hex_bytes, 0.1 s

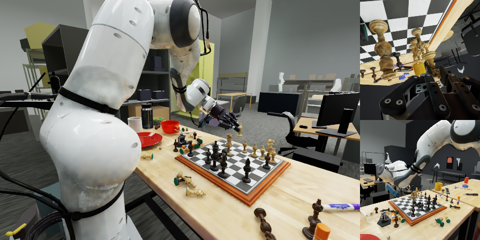R 294 230 714, 72 54 -44, 66 -30 69, 21. Camera 370, 0 25 97, 100 0 0

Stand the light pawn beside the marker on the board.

8547E08378027F4803FFF
